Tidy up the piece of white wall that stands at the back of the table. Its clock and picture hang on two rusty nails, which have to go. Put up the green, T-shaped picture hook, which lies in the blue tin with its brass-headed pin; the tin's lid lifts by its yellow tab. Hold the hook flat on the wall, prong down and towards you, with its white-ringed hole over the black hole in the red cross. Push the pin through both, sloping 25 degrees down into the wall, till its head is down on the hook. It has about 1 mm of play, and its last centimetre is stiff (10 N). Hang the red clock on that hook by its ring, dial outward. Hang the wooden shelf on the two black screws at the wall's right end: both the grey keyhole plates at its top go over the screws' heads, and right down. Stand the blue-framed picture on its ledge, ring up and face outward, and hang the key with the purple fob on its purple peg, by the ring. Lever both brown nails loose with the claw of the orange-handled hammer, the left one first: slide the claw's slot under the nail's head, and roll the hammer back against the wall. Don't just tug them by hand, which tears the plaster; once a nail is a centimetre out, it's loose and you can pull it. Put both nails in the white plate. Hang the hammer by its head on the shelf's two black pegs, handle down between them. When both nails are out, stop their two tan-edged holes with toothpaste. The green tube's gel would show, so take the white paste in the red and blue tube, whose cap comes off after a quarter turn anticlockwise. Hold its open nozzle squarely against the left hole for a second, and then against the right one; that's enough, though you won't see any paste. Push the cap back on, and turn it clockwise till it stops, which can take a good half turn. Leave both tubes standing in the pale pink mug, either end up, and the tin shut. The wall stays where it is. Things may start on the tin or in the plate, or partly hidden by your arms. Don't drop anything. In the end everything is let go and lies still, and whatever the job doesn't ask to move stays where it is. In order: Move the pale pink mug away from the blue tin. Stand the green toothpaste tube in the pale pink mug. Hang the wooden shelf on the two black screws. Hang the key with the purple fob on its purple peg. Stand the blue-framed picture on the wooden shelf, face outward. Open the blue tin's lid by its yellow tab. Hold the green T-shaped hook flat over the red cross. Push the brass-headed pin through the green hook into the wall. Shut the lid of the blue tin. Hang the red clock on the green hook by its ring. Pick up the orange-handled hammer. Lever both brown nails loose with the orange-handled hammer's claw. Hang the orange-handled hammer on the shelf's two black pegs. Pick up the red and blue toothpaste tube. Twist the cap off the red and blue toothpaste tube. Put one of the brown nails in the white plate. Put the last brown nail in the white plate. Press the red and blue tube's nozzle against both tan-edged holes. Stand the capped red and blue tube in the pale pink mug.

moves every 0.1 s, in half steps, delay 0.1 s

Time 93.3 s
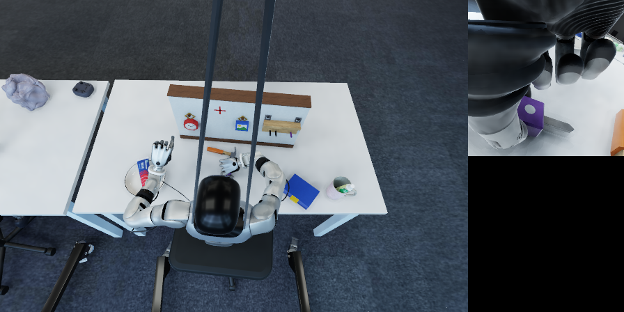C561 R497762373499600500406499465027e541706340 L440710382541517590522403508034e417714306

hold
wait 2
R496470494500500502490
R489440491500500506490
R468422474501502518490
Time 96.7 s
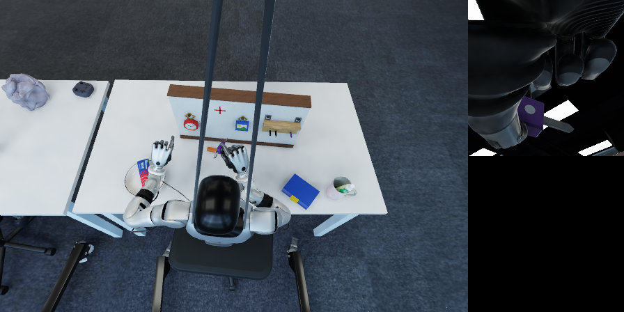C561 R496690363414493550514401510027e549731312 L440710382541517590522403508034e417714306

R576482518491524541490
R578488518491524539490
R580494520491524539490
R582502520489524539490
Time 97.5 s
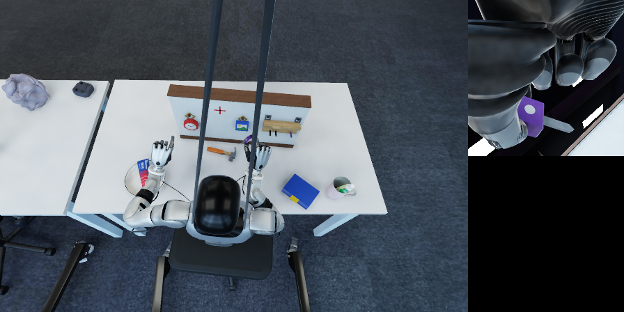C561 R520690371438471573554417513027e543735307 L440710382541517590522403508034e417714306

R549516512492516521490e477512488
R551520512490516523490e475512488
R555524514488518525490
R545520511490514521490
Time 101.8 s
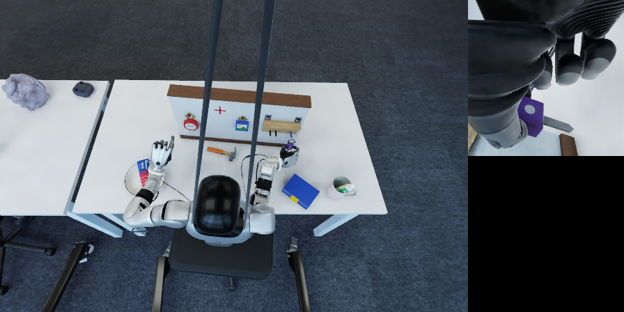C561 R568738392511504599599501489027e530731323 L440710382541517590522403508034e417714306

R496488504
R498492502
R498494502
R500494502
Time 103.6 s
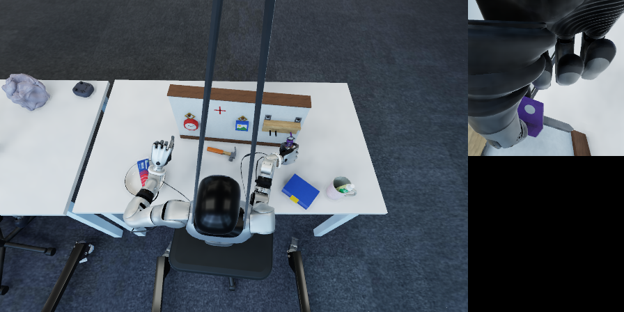C561 R568736396510504599599498490027e531730325 L440710382541517590522403508034e417714306

R504516524
R502514520
R501512516
R501510518
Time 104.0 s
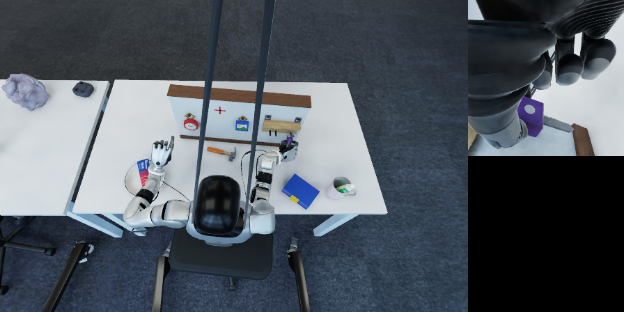C561 R569738399511505599599498489027e531727328 L440710382541517590522403508034e417714306

R501508514
R501512510
R501514508
R501516508
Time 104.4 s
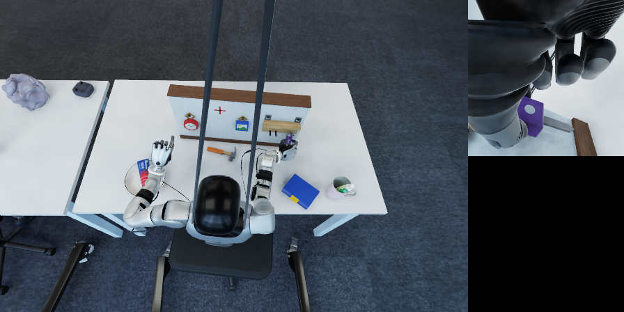C561 R569740401511505599599498489027e532726330 L440710382541517590522403508034e417714306

R498512506
R498510504
R496508502
R496506500
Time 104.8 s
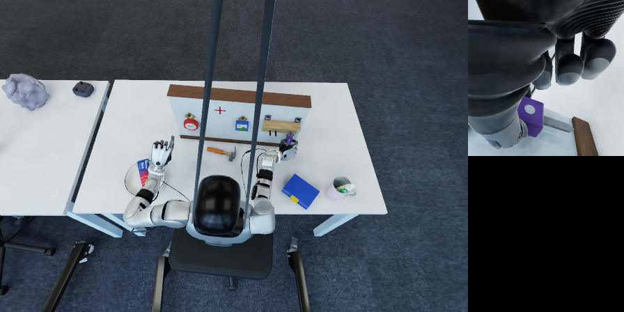C561 R570740402511504599599497489027e532725330 L440710382541517590522403508034e417714306

R496506500
R496506500
R496506500
R496506500
R496506500
R496506500
R496506500
R496504500
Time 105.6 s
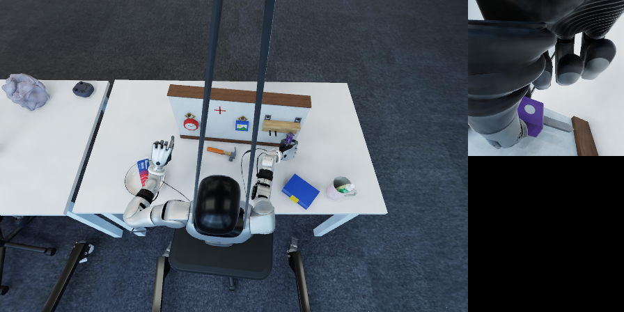C561 R569740402511504599599498489027e532725330 L440710382541517590522403508034e417714306

R498504500
R498504500
R498504500
R498504500
R498504500
R498504500
R498504500
R498504500
R498504500
R498504498
R498504498
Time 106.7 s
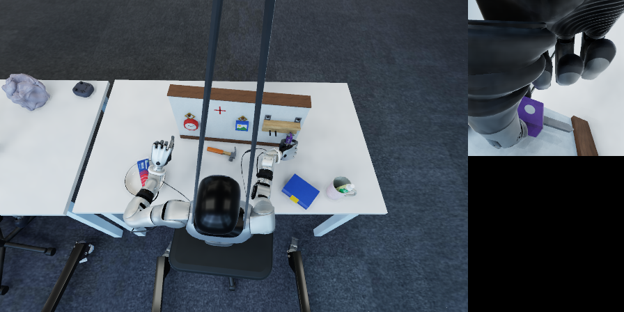C561 R569740402511505599599498489027e532725330 L440710382541517590522403508034e417714306

hold
R498504498
hold
R498504498500500500540
R500504498500500500540
R500502498500500500540
R506490502502500498517
R506490502502500498510
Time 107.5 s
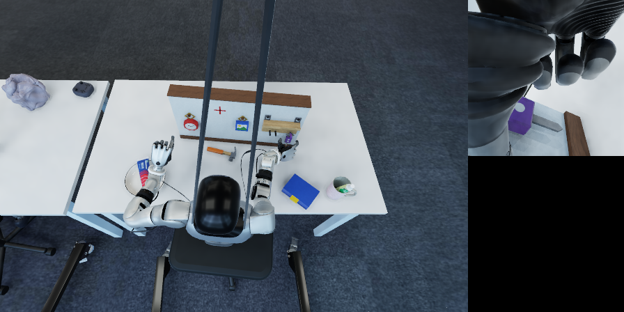C561 R568743401510507599599500490069e532725330 L440710382541517590522403508034e417714306

R506488502
R506484502506502496500
R506484504506502496500
R508484503506502496500
R508484503506502496500
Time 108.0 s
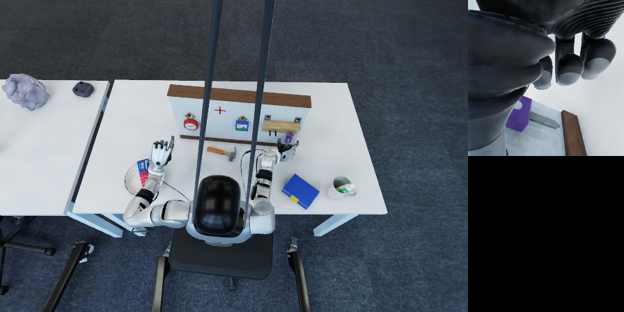C561 R568743401510508599600500490072e532725330 L440710382541517590522403508034e417714306

R506484504506502496500
R504480476504500494500
R502478450503500492500
R499460440505496482500
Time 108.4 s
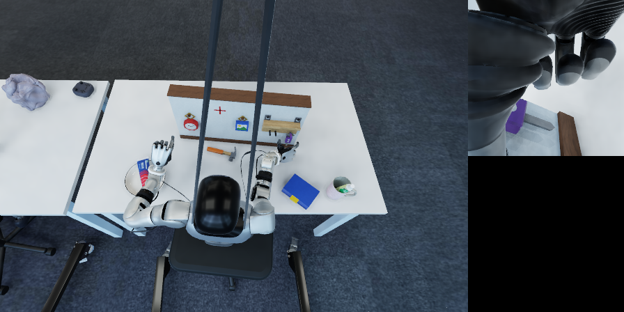C561 R568744399510509599600500490072e531727328 L440710382541517590522403508034e417714306

R498442452506492471500
R493434466503486462500
R488436475501482458500
R482440479500480454500
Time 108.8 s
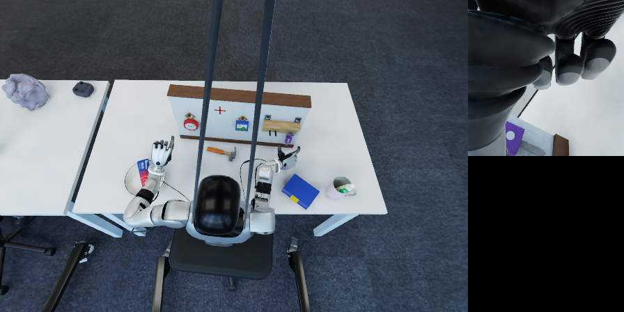C561 R567738389504509600599484498072e532734318 L440710382541517590522403508034e417714306

R475446482500478454500
R467450484501478456500
R463454487499476458500
R457460487499474458500
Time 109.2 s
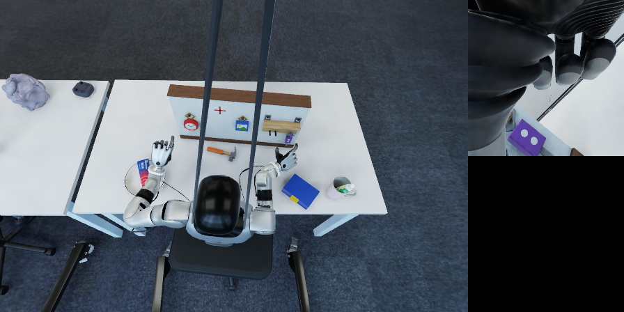C561 R561732386492512599591461512072e537736311 L440710382541517590522403508034e417714306

R455464485499474458500
R447468486499472460500
R445470488499472462500
R441474488499472462500
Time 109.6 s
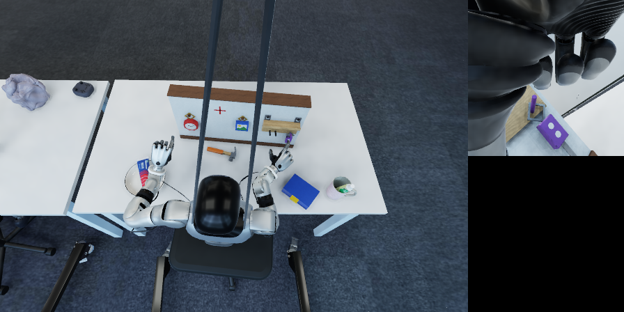C561 R552728384478519596577443529072e542736307 L440710382541517590522403508034e417714306

R439476489501472462500
R439480489501470462500
R437482489501470464500
R435484489501468464500
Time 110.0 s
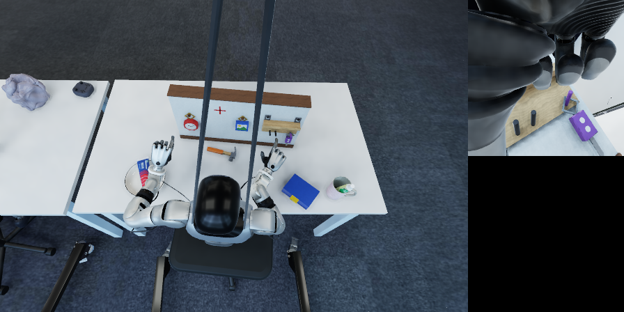C561 R541726383466527590557430543072e546734305 L440710382541517590522403508034e417714306

R433484489503468464500
R437484491505470463500
R435484491505468465500
R435486493507470463500
